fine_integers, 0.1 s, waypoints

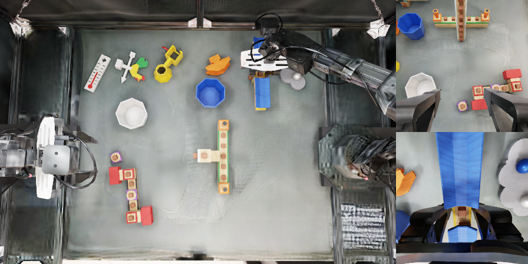R 258 -187 46, 0 0 -100, 0 -100 0, 31. L -6 236 270, 0 -58 -81, -100 0 0, 55. Camera -8 10 864, 10 -1 -100, 1 -100 1
25784,-18742,4646,31404,-71,14,3137,-566,23626,26992,18698,-18683,6008,5535

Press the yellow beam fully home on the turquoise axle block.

26220,-18280,6592,31516,-125,73,1714,-578,23616,26971,18741,-18664,5994,5520
